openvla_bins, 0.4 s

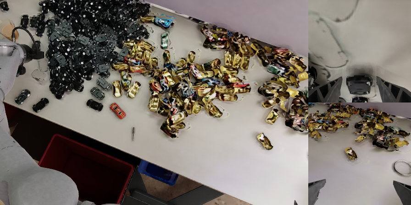R 438 284 862, -2 -60 80, 100 -1 2, 78. L -468 -200 1193, 4 -21 98, -100 -7 2, 40. Camera 1099, 0 -31 -95

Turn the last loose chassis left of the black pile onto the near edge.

128 128 128 128 128 128 255 128 128 130 128 128 128 65
